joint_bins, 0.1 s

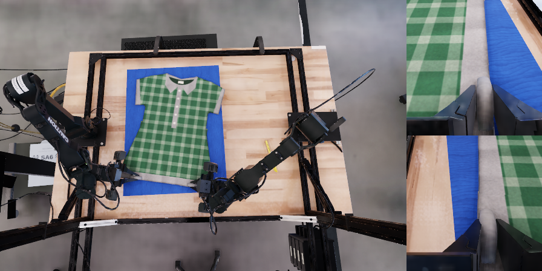R joints 38 122 79 -3 36 31, -237 16 85, 13 80 -59, 99 -14 2, 12. L joints -65 77 27 -4 -44 -42, -203 239 86, -11 -80 -59, -99 15 -2, 12. Camera -273 -29 1014, 24 0 -97, -2 -100 -1

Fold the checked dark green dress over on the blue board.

127 118 127 122 125 129 0 128 114 135 109 129 126 0
